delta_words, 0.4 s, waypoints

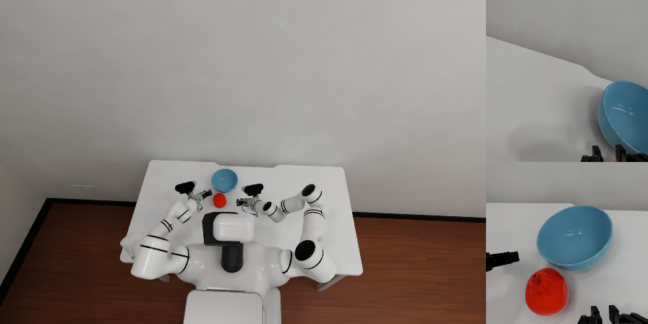R -36 1255 606, -45 74 50, 89 30 35, 17. L -213 1246 654, 18 72 67, 94 -32 9, 23. Camera 1344, -1 83 56, 100 2 0

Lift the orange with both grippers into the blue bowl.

R left 10 down 3 tipaway 0 close 1 L left 14 down 7 near 43 tipnear 1 cw 7 tipleft 1 close 6
